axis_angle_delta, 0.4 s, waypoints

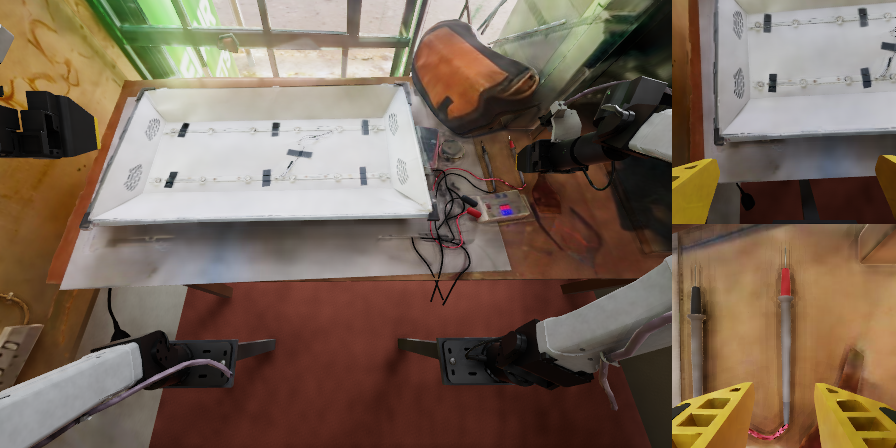R 414 -456 49, 45 0 -89, 1 -100 1, 37. L 271 347 311, 49 1 -87, 0 -100 -1, 94. Camera 52 4 561, 38 0 -93, -1 -100 0

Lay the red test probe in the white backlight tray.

right position: 1.4 -0.2 -3.6; rotation: 0.86 -0.43 0.27 0.9; gripper: 3.5
